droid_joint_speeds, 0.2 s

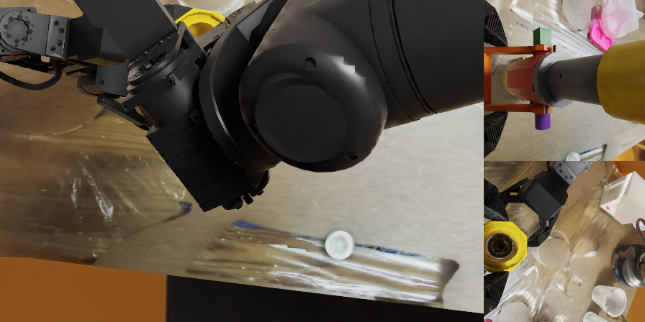R joints -82 -38 114 -135 -115 9 -66, 307 5 220, 42 28 -87, 55 -84 -1, 60. L joints -73 35 -136 -84 48 -13 -14, 309 34 29, -7 -69 -72, -100 10 0, 78. Camera 146 -210 901, 8 25 -96, 2 -97 -25

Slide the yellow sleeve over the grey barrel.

[0.03, 0.00, 0.00, -0.01, 0.00, -0.05, -0.05, 0.79, 0.00, 0.00, 0.00, 0.00, 0.00, 0.00, 0.00, 0.61]
